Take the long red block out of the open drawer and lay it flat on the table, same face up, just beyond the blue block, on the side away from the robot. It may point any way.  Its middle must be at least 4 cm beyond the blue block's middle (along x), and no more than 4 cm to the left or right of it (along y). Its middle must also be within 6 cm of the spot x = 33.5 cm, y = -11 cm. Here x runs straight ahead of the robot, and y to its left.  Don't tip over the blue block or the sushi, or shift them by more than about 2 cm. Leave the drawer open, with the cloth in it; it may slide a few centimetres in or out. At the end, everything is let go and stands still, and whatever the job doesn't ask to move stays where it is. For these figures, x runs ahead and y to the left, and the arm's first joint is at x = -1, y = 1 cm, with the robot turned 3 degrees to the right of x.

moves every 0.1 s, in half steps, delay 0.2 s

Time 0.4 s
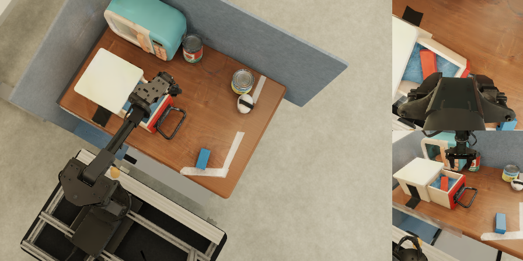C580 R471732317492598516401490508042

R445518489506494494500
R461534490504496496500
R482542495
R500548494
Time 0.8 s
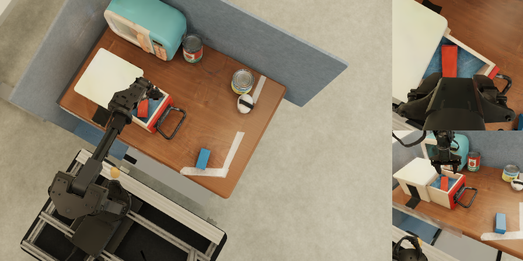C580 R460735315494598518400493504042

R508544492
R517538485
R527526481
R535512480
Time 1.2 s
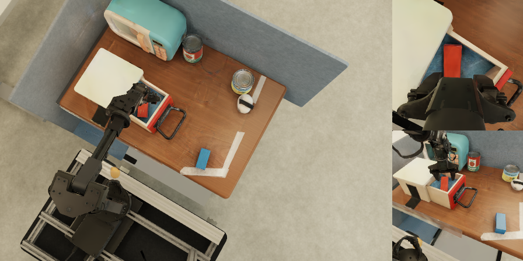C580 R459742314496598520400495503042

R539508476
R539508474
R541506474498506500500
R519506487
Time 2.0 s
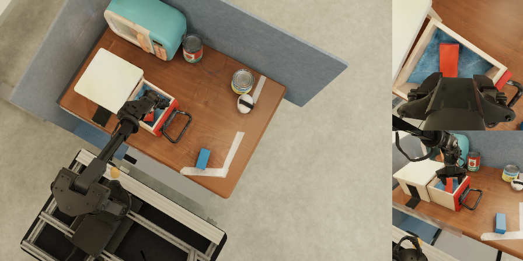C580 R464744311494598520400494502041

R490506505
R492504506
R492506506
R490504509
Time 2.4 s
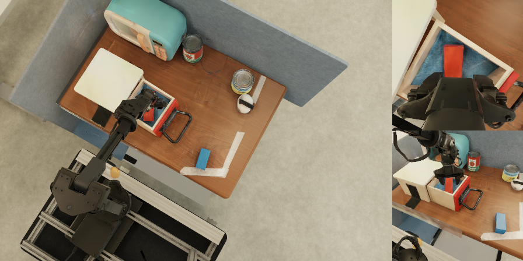C580 R462744312494598519400494504041

R494504506
R500504504
R504504500
R506502500
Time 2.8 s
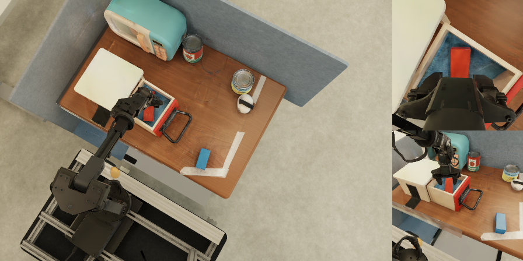C580 R460745313494598519400493503041

R504502500
R504502500
R504502500
hold
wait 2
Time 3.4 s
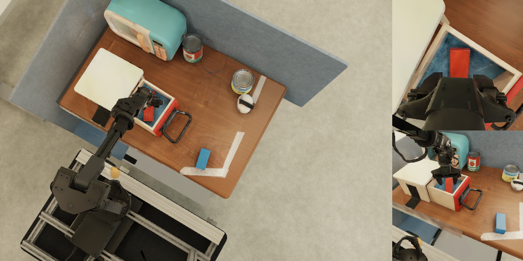C580 R460745313495598519400494504041

hold
R500510500
R500520498
R498526496500498500500
R498528494
R498522496
R498518496
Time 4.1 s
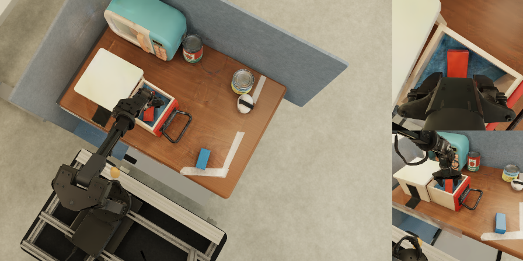C580 R461748314496598520400495504041

R498510496500498502460
R498506496500498502460
R498502498500500502472
R498502498498500502472
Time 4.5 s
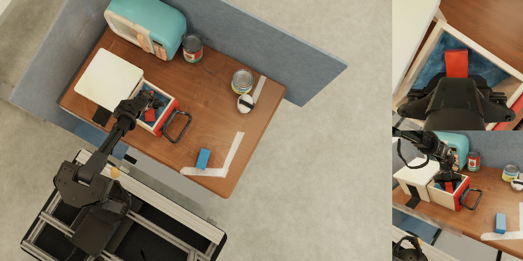C580 R461751313496598520400496502028

R498502498498500502472
R498486498
R500468500
R504444502
R506428504
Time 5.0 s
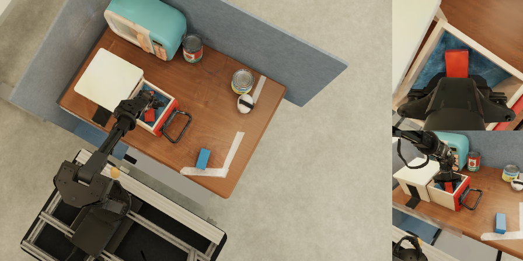C580 R460751313495598518400494502028

R508416504506500498490
R510418501506500496490
R510446501506502496490
R508474502
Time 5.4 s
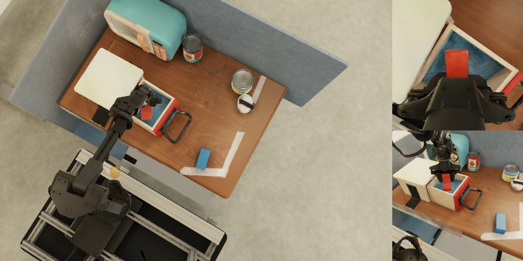C580 R460739312493598517400493500028

R504490500
R504492500
R504492500
R504492500
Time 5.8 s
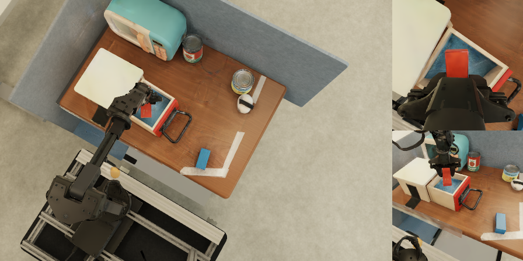C580 R460735313494598519400493501028

R504492500
R502496500
hold
hold
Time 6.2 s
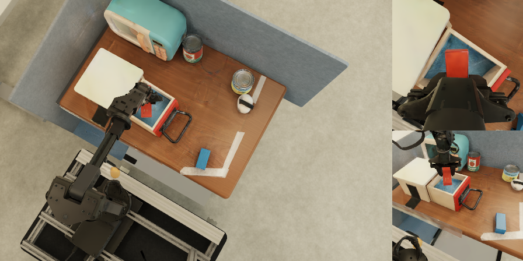C580 R461735313494598519400494501028

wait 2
R528498492498500500490
R551498481494500500490
R571498476494502500490
R573502474492504500490
R573506474490504501490
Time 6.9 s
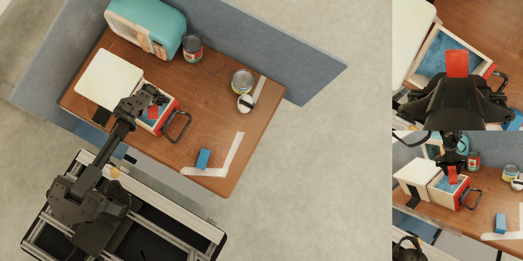C580 R467733310496598518400495501028

R545506486494502500490
R543512486494500502490
R557518479492498502490
R571524474492502502490
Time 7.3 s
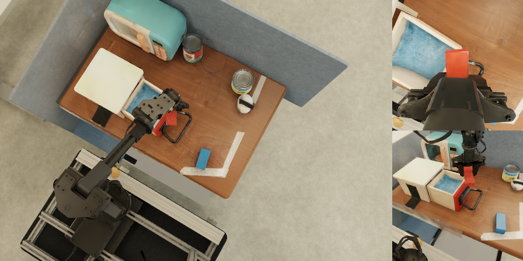C580 R479732306497599514400496503028

R547520481494502502490
R541528484494502502490
R549538481494500500490
R557544479494500502490
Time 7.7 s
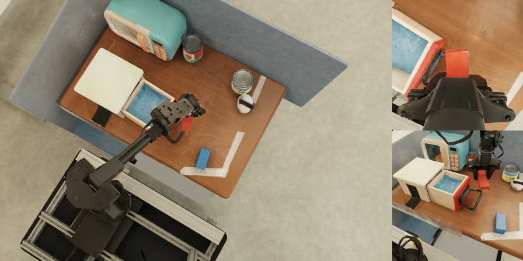C580 R490735303496599510400496504028

R557552479494500500490
R555556481494500500490
R549558481492500502490
R541566484
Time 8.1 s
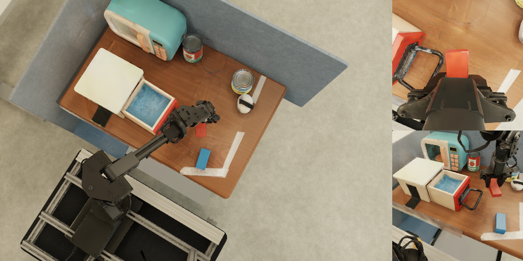C580 R500742299496600507400495504028

R535574488496500500490
R520552491
R506542496
R502540500
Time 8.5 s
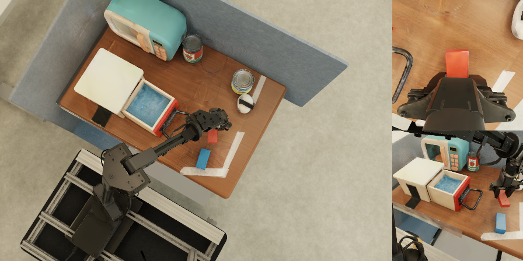C580 R507753296495600504400495505028

R500540498
R496536498
R496522498498498502521
R496516498498498502521
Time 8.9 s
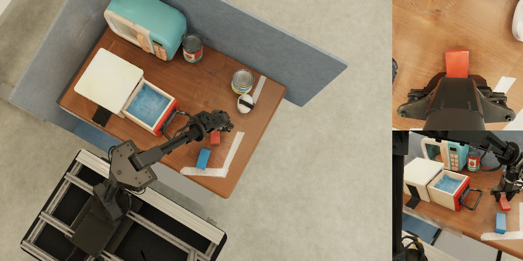C580 R509758297497600504400497505028

R496510498500498502518
R494510498
R494510498
R496512496
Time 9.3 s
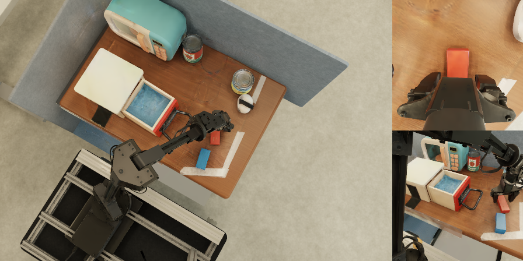C580 R510759297498600504400497505047

R496508498
R496490498
R498468500
R502440500
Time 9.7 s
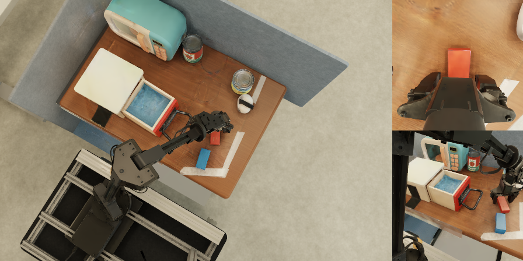C580 R509760297497600504400497504047

R502416504
R506414504
R506420502
R504452502
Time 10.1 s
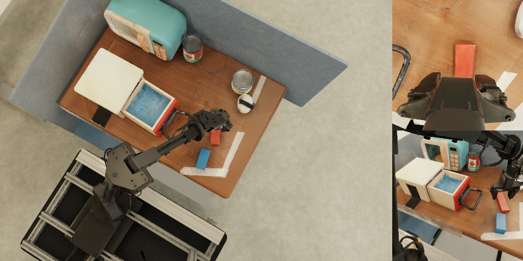C580 R508751296494600502400494503047

R504478502
R502492500
R502492500
R504492498
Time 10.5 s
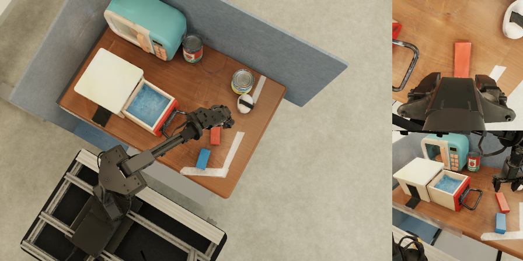C580 R508744297495600503400495503047

R502492498
R502492500
R502494500
hold
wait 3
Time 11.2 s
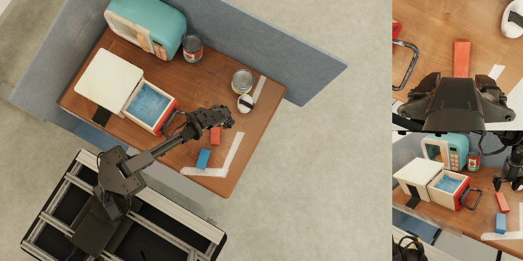C580 R508744297495600503400495503047

hold
hold
hold
hold
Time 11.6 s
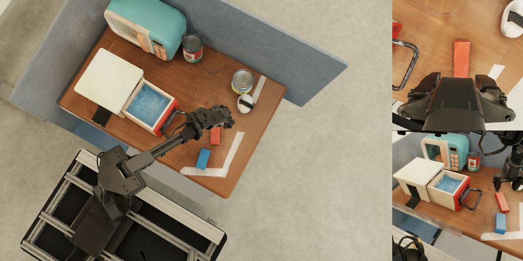C580 R508743296495600503400495503047

hold
hold
hold
hold
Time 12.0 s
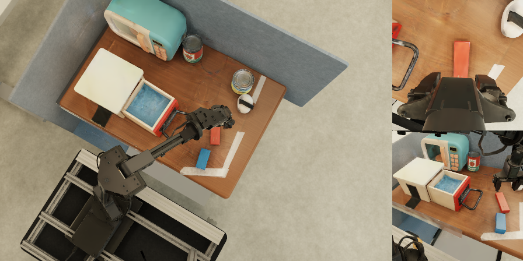C580 R508743296495600503400495503047

hold
hold
hold
hold
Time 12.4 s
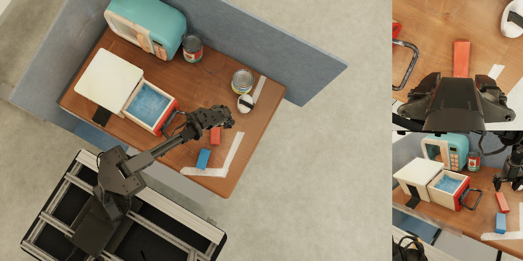C580 R508743296496600503400495503047

done
